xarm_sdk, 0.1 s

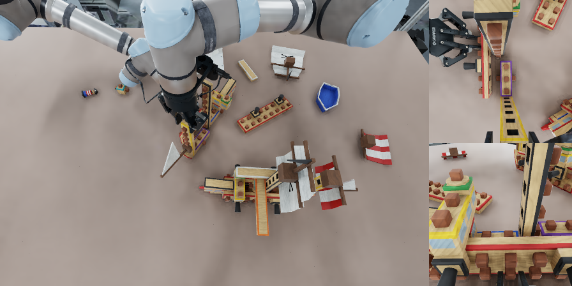R 348 -6 23, 46 64 -62, 81 -59 0, 21. L 520 -36 217, 1 0 -100, 59 80 0, 46. Camera 803 7 704, -42 7 -91, 6 100 5
right.set_servo_cartesian([347.5, -5.9, 23.3, -179.7, -51.8, 53.6])
right.set_gripper_position(205)
left.set_servo_cartesian([519.5, -35.8, 217.2, 179.7, 0.5, 143.5])
left.set_gripper_position(446)

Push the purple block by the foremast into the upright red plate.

right.set_servo_cartesian([348.8, -4.7, 22.2, -179.7, -51.7, 53.7])
right.set_gripper_position(211)
left.set_servo_cartesian([519.5, -33.8, 209.2, 179.6, 0.4, 143.7])
left.set_gripper_position(443)
